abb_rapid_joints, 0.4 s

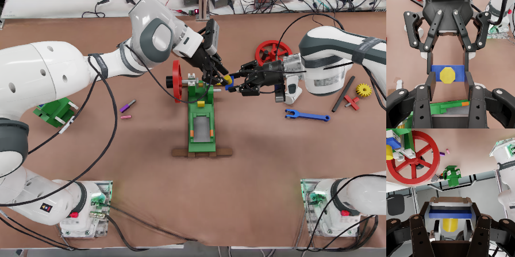R joints 11 -12 23 -143 96 129 68, 372 -89 320, 2 91 -41, -98 11 19, 57. L joints -24 10 -23 -109 -52 132 76, 377 -61 348, -22 -69 -69, -97 11 20, 43. Camera -47 30 1042, 33 2 -94, -1 -100 -3
T_ROB_R: MoveAbsJ [11.3,-12.2,23.1,-142.9,96.0,128.7,68.1], vmax, fine, tool0;
T_ROB_R: g_MoveTo 56.8;
T_ROB_L: MoveAbsJ [-23.9,9.7,-23.4,-109.2,-51.8,132.1,76.4], vmax, fine, tool0;
T_ROB_L: g_MoveTo 43.1;

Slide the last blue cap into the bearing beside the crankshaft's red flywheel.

T_ROB_R: g_MoveTo 16.0;
T_ROB_L: MoveAbsJ [-24.0,11.1,-23.8,-108.5,-52.1,132.6,77.3], vmax, fine, tool0;
T_ROB_L: g_MoveTo 43.2;
